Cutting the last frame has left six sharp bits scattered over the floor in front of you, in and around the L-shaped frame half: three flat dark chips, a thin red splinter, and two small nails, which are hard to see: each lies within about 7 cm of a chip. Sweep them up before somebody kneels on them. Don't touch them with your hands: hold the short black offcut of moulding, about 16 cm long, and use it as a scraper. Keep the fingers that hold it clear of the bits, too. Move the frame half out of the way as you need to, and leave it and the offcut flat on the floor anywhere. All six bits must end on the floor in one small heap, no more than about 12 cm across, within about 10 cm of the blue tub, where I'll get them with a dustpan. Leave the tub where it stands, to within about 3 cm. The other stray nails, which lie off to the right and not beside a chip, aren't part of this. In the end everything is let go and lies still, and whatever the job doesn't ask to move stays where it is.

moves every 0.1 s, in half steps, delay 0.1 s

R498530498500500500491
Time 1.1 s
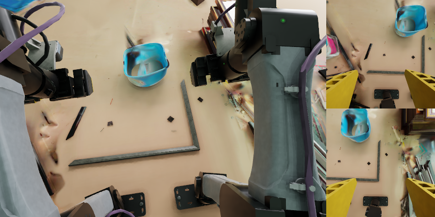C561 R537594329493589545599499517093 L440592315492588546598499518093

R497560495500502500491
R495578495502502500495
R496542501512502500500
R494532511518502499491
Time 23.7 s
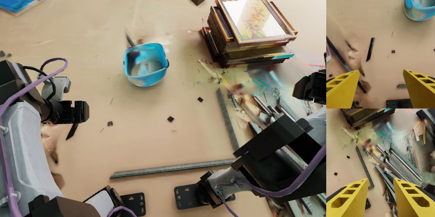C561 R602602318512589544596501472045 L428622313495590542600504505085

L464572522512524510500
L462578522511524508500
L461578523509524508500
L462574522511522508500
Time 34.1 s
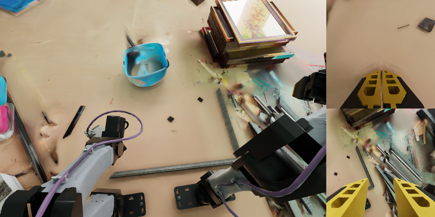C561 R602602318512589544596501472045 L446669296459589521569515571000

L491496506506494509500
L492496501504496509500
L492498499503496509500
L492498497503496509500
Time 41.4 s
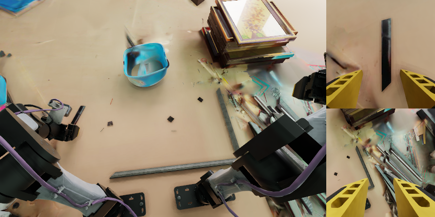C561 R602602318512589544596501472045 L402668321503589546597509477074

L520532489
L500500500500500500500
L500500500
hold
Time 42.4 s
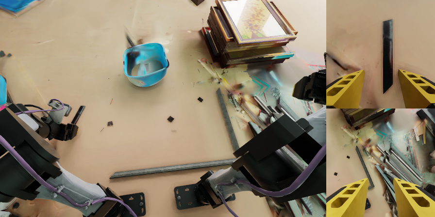C561 R602602318512589544596501472045 L402668321502588547597510477061

L520510491498500498481
L520510489498500498460
L520508491498500498463
L518506493498500500479
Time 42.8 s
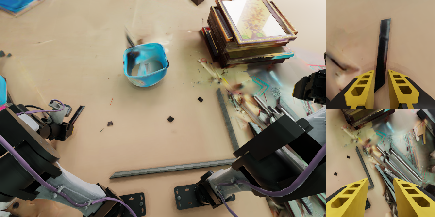C561 R602602318512589544596501472045 L402668321502588547597510477022

L518506491498500500480
L518506491498500498480
L516506491498500498480
L518506491
L518506491
L518506491
L518506491
L518506491
L518506491
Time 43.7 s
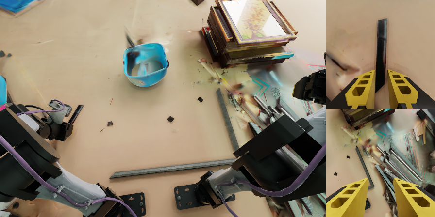C561 R602602318512589544596501472045 L402668321502588548597510477021

L518506491
L516506491
L514506490495500495490
L514506490495500495490
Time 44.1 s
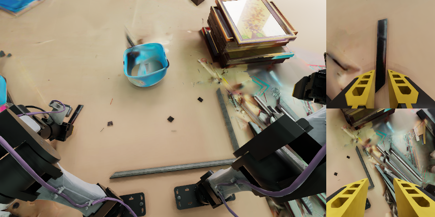C561 R602602318512589544596501472045 L402668321501587549597512477021

L514506490495500495490
L514506490495500495490
L514508490495500495490
L514506490495500495490
L514506490495500495490
L514506490495500495490
L514506492494500497490
L514506492494500497490
L514506492494500497490
L514506492494500497490
L514506490495500495490
L512506492495500495490
L510506492494498497490
L510506492494498497490
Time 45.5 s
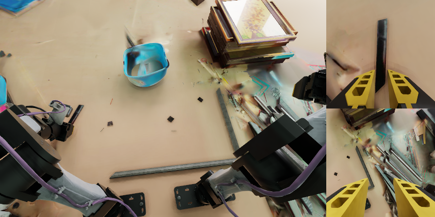C561 R602602318512589544596501472045 L402668321501587549596512477021

L510506492495498495490
L510506492494498497490
L508506491494498497490
L508474491494498497490
L507444493494498497490
L514426488496494497490
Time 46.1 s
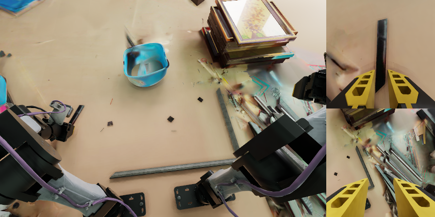C561 R602602318512589544596501472045 L404668320502588547597510476021

L510412492502488502490
L516422489505472507490
L528444481503458509490
L543472467499448506490
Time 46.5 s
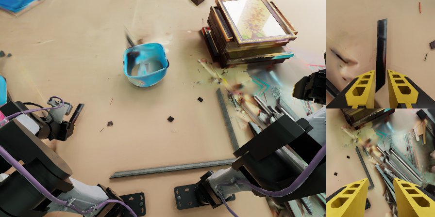C561 R602602318512589544596501472045 L409659317501589547598508482021

L539482466501440506490
L525480472504436511490
L518472479507434516490
L513470482509432516490
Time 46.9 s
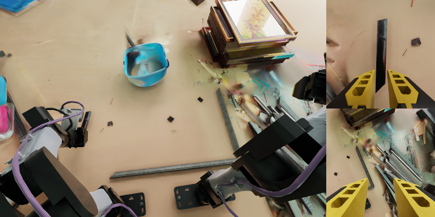C561 R602602318512589544596501472045 L425660307492592539600506508021

L514470480511430516490
L516472479511428516490
L519474473509428516490
L522476467508426514490
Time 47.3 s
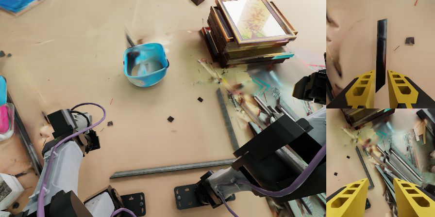C561 R602602318512589544596501472045 L433659303480591537595509530021

L524480460504424513490
L522484457504422511490
L520488455504422513490
L506502465506434513490
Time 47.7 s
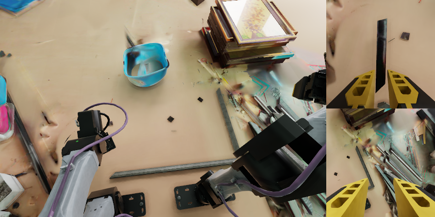C561 R602602318512589544596501472045 L443659299470591530584510553021

L494512475506450513490
L482522489506464513490
L479524502506474513490
L480518519510484514490
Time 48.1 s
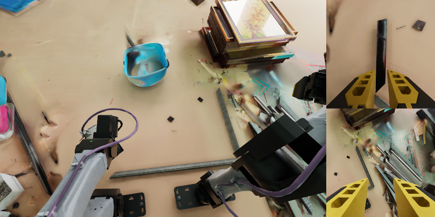C561 R602602318512589544596501472045 L447664292465591520572513568021

L480500531516488515490
L484498534516492513490
L486500530512492512490
L487502528510494512490
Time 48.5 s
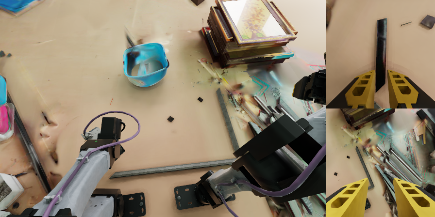C561 R602602318512589544596501472045 L446667293463591520570513570021

L489504525508494510490
L492506523509496508490
L494508521507496507490
L494510519507496507490
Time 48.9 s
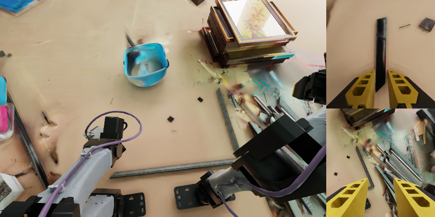C561 R602602318512589544596501472045 L446668294460589521569514571021

L494506521509496506490
L494506521509494504490
L494506521508494501490
L494506519508494501490
